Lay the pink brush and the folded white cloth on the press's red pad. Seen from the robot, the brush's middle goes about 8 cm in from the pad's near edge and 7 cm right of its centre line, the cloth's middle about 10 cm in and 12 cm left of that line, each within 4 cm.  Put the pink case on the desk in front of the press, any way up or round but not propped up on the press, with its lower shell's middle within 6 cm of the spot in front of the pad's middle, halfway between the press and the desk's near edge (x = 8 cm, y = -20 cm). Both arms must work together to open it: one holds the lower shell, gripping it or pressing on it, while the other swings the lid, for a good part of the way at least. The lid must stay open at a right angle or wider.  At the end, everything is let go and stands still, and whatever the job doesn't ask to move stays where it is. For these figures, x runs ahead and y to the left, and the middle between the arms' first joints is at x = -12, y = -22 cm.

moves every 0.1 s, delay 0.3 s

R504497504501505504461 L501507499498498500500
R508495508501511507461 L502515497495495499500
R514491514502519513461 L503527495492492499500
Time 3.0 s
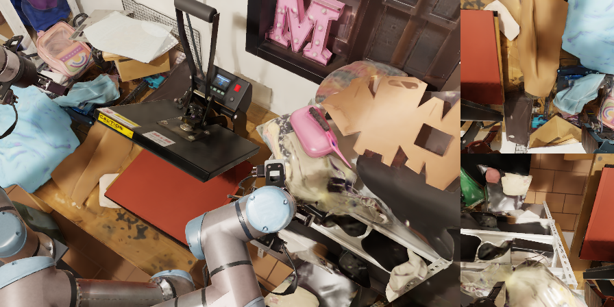C558 R534727353521588543412498548087 L380723443526587541414501551088

R519488518502526517490 L504537493489489498500
R523485522503531521469 L505546491486486498500
R526484525503535523483 L505553490484484497500
R527483526503537524500 L506558489482483497500
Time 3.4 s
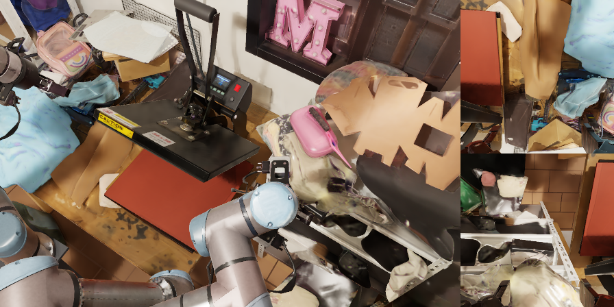C558 R536726355520589542417493555072 L380726442525588539412503548088

R528483527503537524500 L507561488481482497500
R528483527503538524500 L507562487480481497500
R528484527503538524500 L507563487480481498500
R528485527502538524500 L508563487480480498500
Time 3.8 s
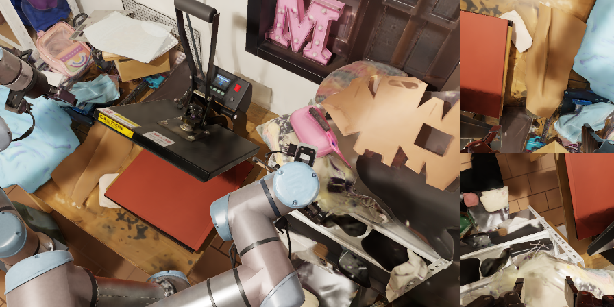C558 R542722361514591539441476577048 L382740440522593529407512534088

R528485528502539524500 L508563487481480499500
R528486528501539524500 L509564486481480500500
R528487528500539524500 L509564486481480500500
R528489528499539524500 L510564485481480501500
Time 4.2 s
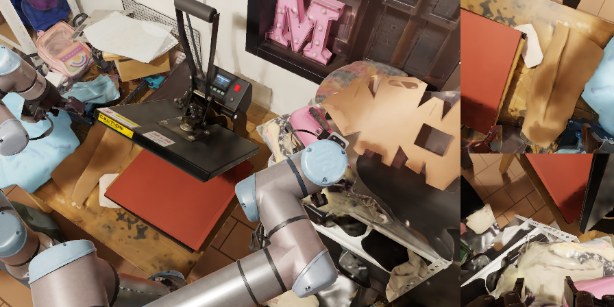C558 R548718367509592538469466589048 L383753437521596519403517519088

R528490528499539524500 L510564485481480502500
R528492528498539524500 L511563484481479503500
R528492528497539523500 L511563484482479503500
R528494528497539523500 L512563484482479504500
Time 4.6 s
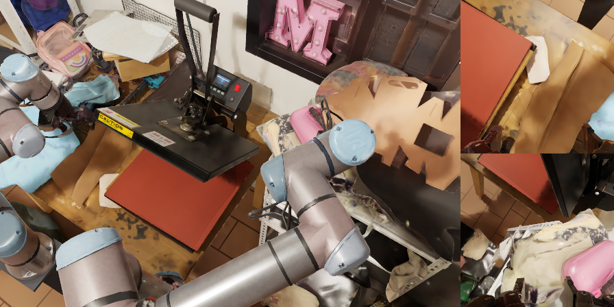C558 R555715373502593537507463593048 L386768434519598507402519499088

R528494528496539523500 L512562484482480504500
R528495528495539523500 L512560484482481504500
R528496528495539523500 L512558484483481504500
R527496527495538523500 L511553486484483504500
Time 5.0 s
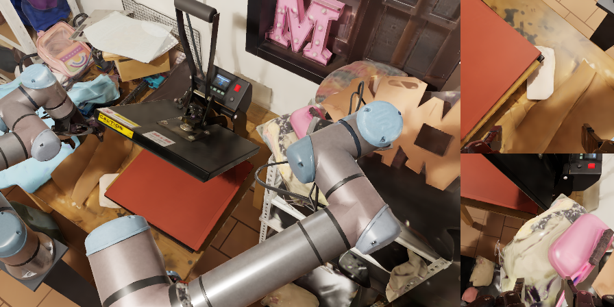C558 R562713380496594535543470585048 L389783430516599495403515480088

R526497526495536522500 L510549487486484504500
R523497523496532519500 L508543489488486504500
R520498520496528517500 L507537490489488503500
R514498514498520512500 L505527493492491502500
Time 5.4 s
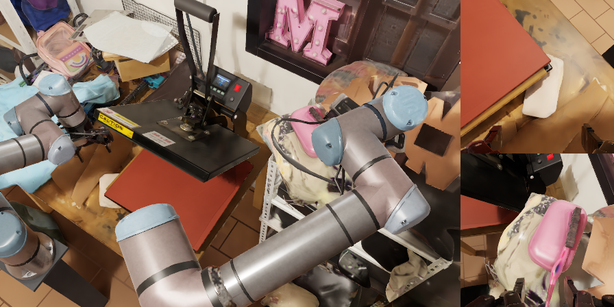C558 R569712386489593534572484567048 L392797427515597483407508464088

R509499509498513508500 L503517495495494501500
R505500505499507504500 L502510497497497501500
R503500503500503502500 L501505498
R502500502 L500503499
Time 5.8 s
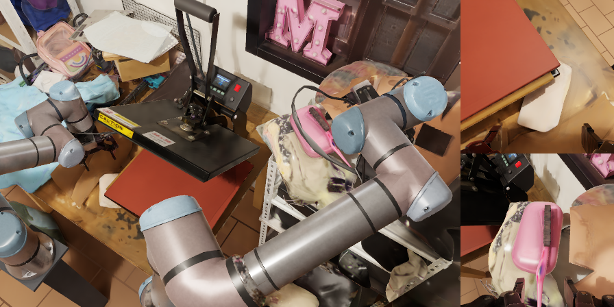C558 R574711391483592535588498547048 L394806424514596475412501453088

hold
hold
hold
hold
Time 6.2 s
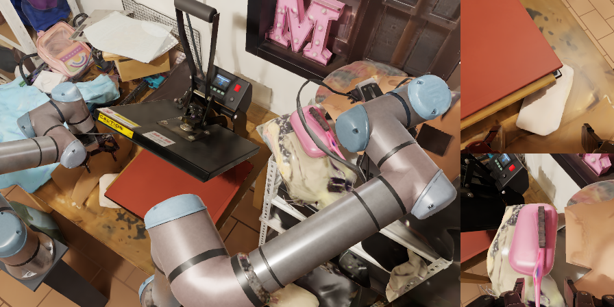C558 R574711392483592535590500545048 L394807424514596474412500452088

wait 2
R495511503 L500513501498502499500
R491521506500498500500 L501527502496504498500
R488531510 L502539499496505498500
R486535512 L503546497496504498500
R487537513 L504547493497503498500
R489536514 L504545491
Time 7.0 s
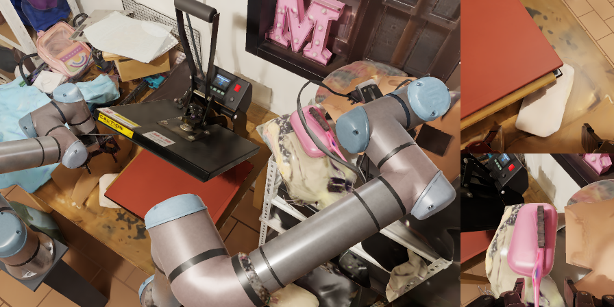C558 R574713393482592535589500545048 L394810424514595472412500453088

R491532512 L504539490
R492527511 L504533490
R494519507 L503523493
R496511505 L502514495
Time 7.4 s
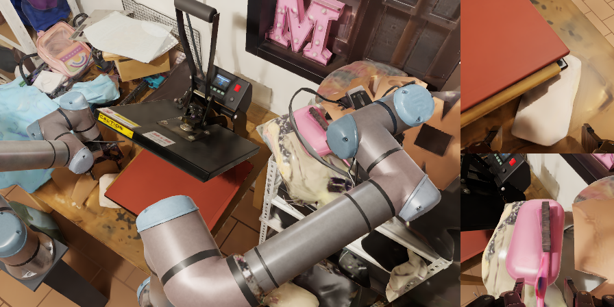C558 R571723396482592535589500546048 L395822423515594469410500456088

R497506503 L501507497
R498502501 L501503499
hold
hold
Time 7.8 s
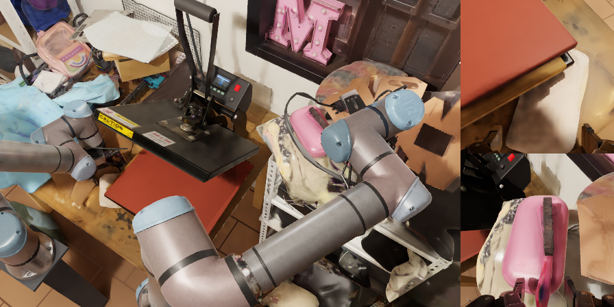C558 R570727398482592535589500546048 L395827421515594469410500456088

hold
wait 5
R500500500499500500460 L500500500500500500471
R500500500499500500460 L500500500500500500471
R500500500499500500460 L500500500500500500471
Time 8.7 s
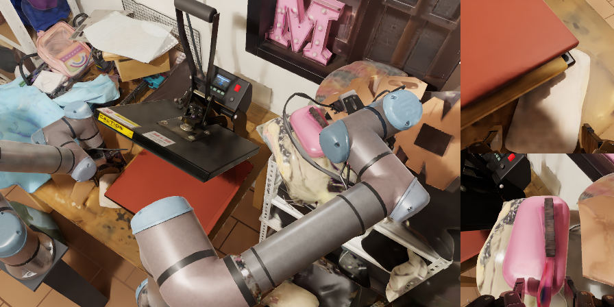C558 R570728398482592535589500546048 L396828421515594469410500456088

hold
R501501500500500500461 L500500500500500500486
R501501500500500500475 L500500500500500500494
R501501500500500500481 L500500500500500500494
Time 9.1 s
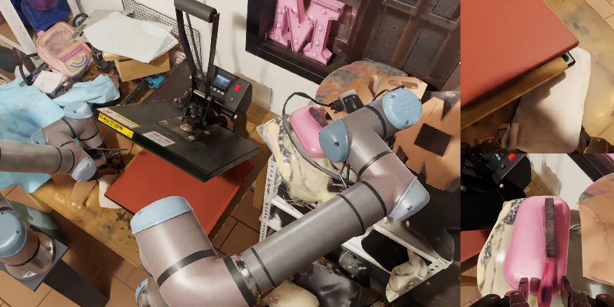C558 R569727398482592534589500546032 L396828421515594469410500456069

R501501500500500500481 L500500500500500500494
R500501500500500500482
R500500500
hold
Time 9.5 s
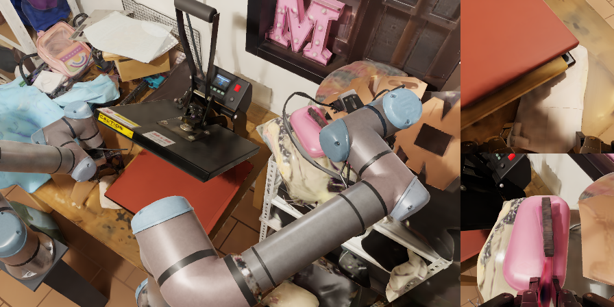C558 R570728398482592534589500546018 L396828421515594469410500456065

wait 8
L493499495500494500490
L485497489500487500490
L477496482499479500490
L469496477499473500490
L466497474499469499490
L464498472500467499490
L463499471500466500490
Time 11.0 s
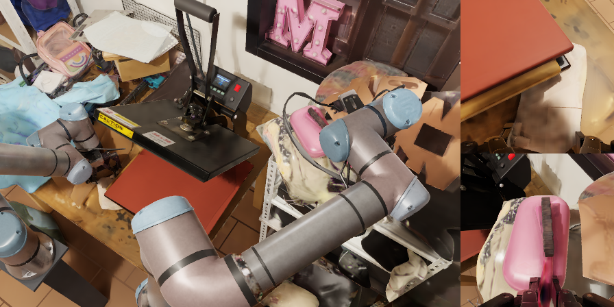C558 R570728398482592534589500546018 L392827418519594471416500446063

L462499470500465500490
L464500472500468500490
L466500474500470500490
L475501481500478500490
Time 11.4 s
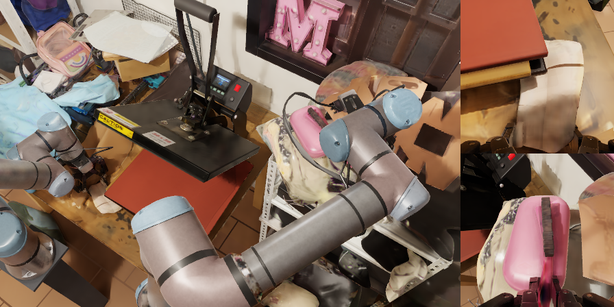C558 R570728398482592534589500546018 L385827412526594476431500428061

L483501487500486500514
L489502492499492500500
L493502495499496501500
L495502497
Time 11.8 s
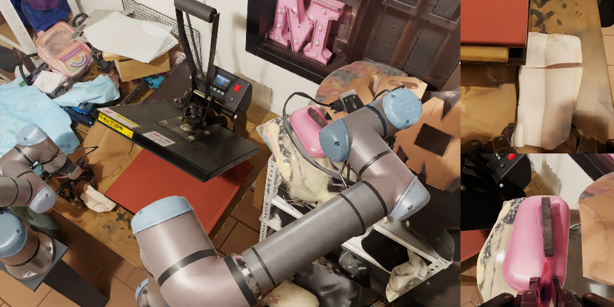C558 R570728398482592534589500546018 L378826407531594483450501413058

L498501499500499500492
L499501499500500500486
L499500500500500500486
L500500500500500500486
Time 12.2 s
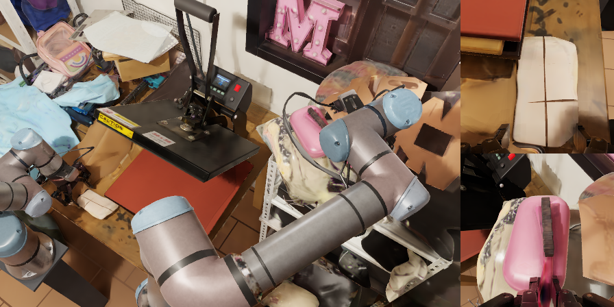C558 R570728398482592534589500546018 L376826405531594484455500411073

hold
hold
hold
hold
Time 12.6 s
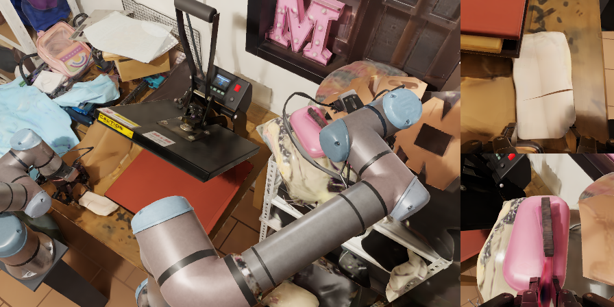C558 R570728398482592534589500546018 L375827405531594484455500411058

hold
hold
hold
hold
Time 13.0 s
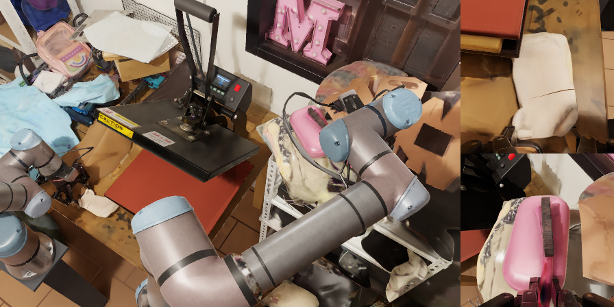C558 R570728398482592534589500546018 L375827405531594484455500411058

L501500501500500500529
L501500501500500500529
L500500500500500500529
L500500500500500500529
L500500500500500500515
hold
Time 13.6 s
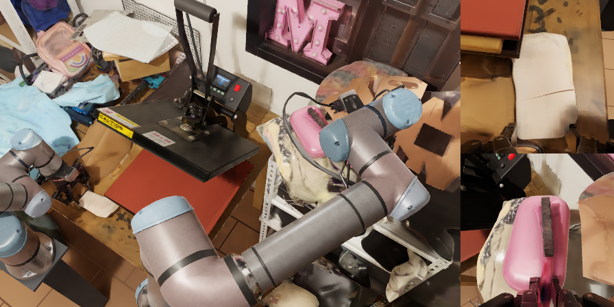C558 R570728398482592534589500546018 L375827405531594484455500411065

hold
hold
hold
hold
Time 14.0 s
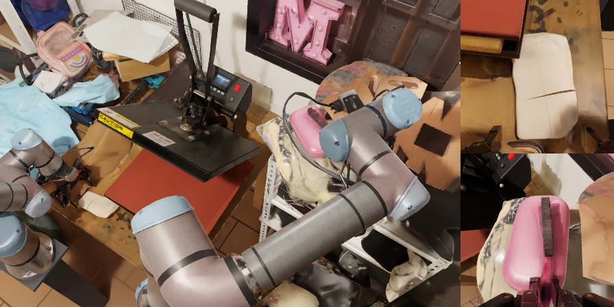C558 R570728398482592534589500546018 L376827405531594484455500411087

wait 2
L505501496502498503500
L510502492503496506500
L515503488504495508500
L518504486505495510500
L519505486505495510500
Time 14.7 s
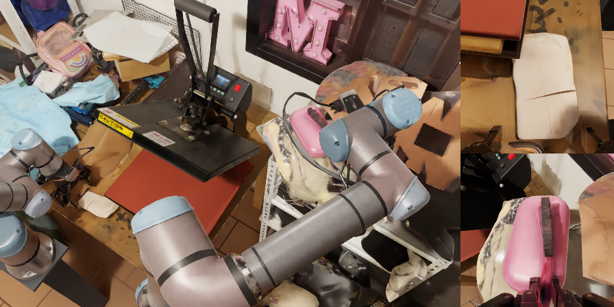C558 R570728398482592534589500546018 L376827405530594485456500410087

L520506487505496510500
L519506488504497510500
L519507489504497509500
L519507490504498509500
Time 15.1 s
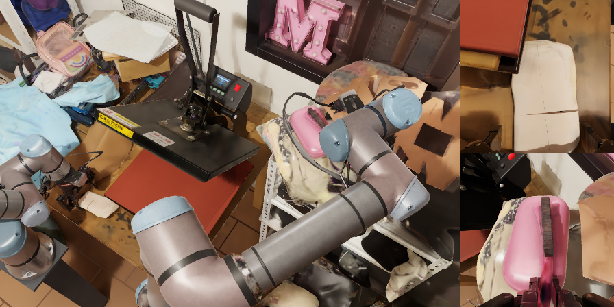C558 R570728398482592534589500546018 L380827402524596489459500409087

L519506490504498509500
L514505493503498507500
L510503495502499505500
L506502497
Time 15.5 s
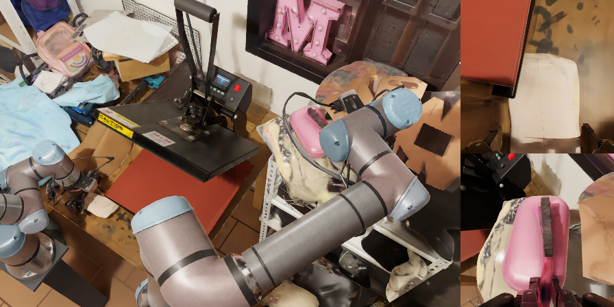C558 R570728398482592534589500546018 L385829399517598493461500408087

L503501498
hold
hold
hold
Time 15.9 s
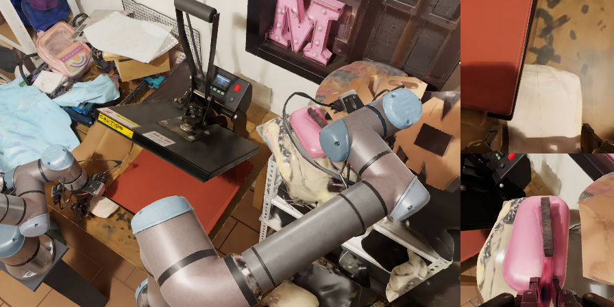C558 R570728398482592534589500546018 L388830398512599495462500407087

hold
hold
hold
L499500501500500499460
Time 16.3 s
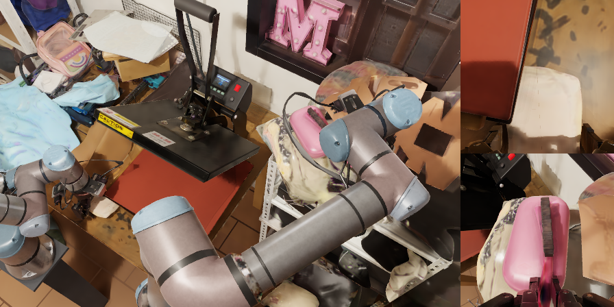C558 R570728398482592534589500546018 L388830398512599495462500407087

L500500501500500499460
L500500500500500499460
hold
L499501499500500500460
L498501499500500501460
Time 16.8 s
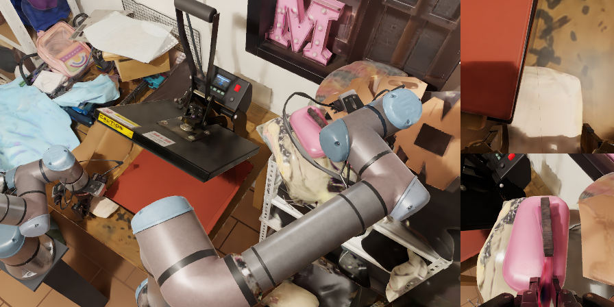C558 R570728398482592534589500546018 L388830398512599496462500407080

L498501500500500501460
L499501500
hold
hold
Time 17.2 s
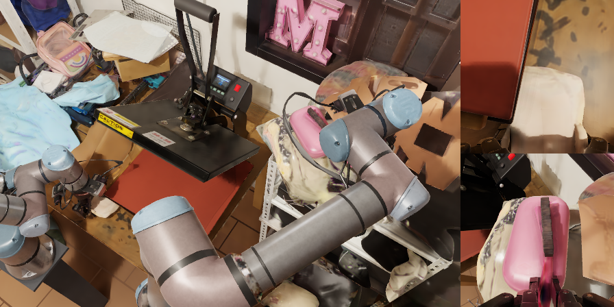C558 R570728398482592534589500546018 L388830398512599495462500407073

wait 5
R501489498 L495498499501506502490
R501478495 L491496497502513504490
R501469487 L487491496503518506490
R500463480 L485486496503521506490
R496468465 L489480498503517505490
R492474453 L492475499502512503490
R488481442 L496460500502510503490
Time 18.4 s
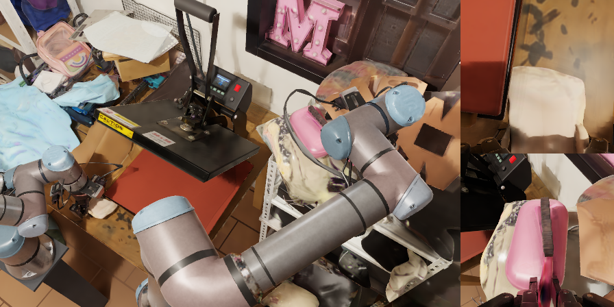C558 R570724397482592534589500546018 L386829397509600496455500411073

R486488436 L499447501502510503490
R486493436 L504429503504518504490
R486496438 L508415505506526506490
R489498453 L513413506508532507490
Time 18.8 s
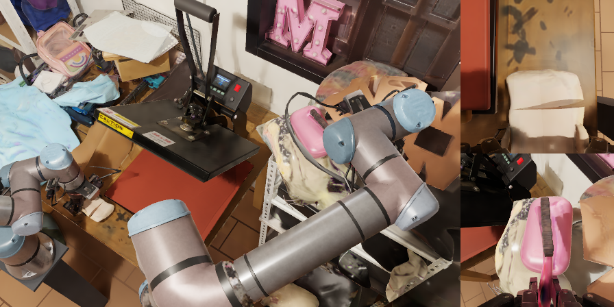C558 R568717387482592534589500546018 L383824397505600496444500417073

R492499469 L516414507509536507490
R495500482 L517425507509534507490
R498500491 L516436506508531506490
R499500495 L512454504506522504490
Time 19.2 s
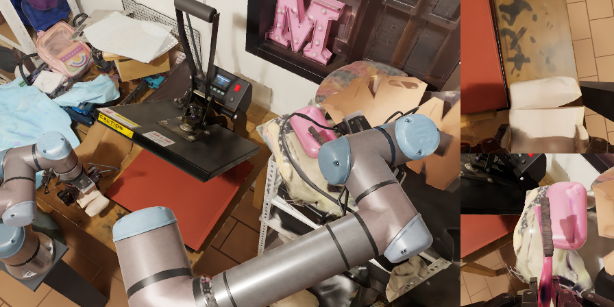C558 R565715373482592534589500546018 L385806398500600500430500429073

R499500498 L508470503504514503490
L505483502502508501490
L503490501501504500490
L502494501
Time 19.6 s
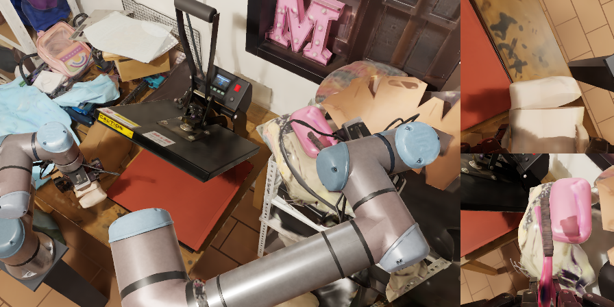C558 R565715369482592534589500546018 L389791399496600507414500449073

L502496500
L501497500
hold
hold
